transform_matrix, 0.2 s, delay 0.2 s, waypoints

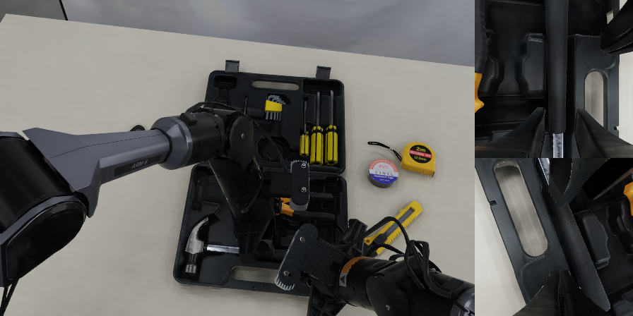R 218 -73 64, 33 33 -89, 92 -33 22, 0. L 259 -4 60, -22 -34 -92, -97 -3 24, 23. Camera -7 -2 715, 52 9 -85, 17 -99 0
right matrix: 0.216 0.921 0.325 0.218 0.885 -0.325 0.333 -0.073 0.412 0.216 -0.885 0.064; gripper: 0.000
left matrix: 0.111 -0.970 -0.216 0.259 -0.941 -0.032 -0.338 -0.004 0.321 0.241 -0.916 0.060; gripper: 0.023

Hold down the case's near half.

right matrix: 0.239 0.927 0.290 0.217 0.899 -0.324 0.296 -0.070 0.368 0.189 -0.910 0.047
left matrix: 0.111 -0.969 -0.222 0.259 -0.942 -0.031 -0.335 -0.004 0.318 0.246 -0.916 0.044
